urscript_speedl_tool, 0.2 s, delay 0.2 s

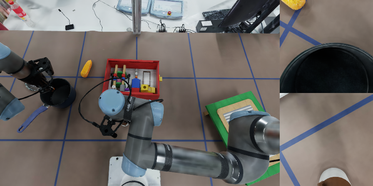R -78 678 119, 0 100 1, -87 -1 49, 48. L -471 650 277, 0 100 0, 49 0 -87, 20. Camera 788, 1 93 36, 100 -1 0

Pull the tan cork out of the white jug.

speedl(in_tool([0.000, 0.000, 0.000, 0.00, 0.00, 0.00]), a=5) # right
rq_move(231) # right
speedl(in_tool([0.000, 0.000, 0.000, 0.00, 0.00, 0.00]), a=5) # left
rq_move(254) # left
